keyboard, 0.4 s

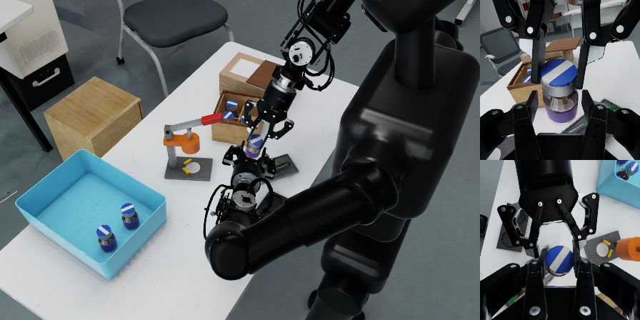R 51 878 852, -39 88 -28, -89 -28 35, 36. L 45 919 862, 15 22 96, 95 23 -20, 57. Camera 1068, 1 75 66, 100 -1 0

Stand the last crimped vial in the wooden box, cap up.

R> d1 x6 L> a2 r3 s13 z4
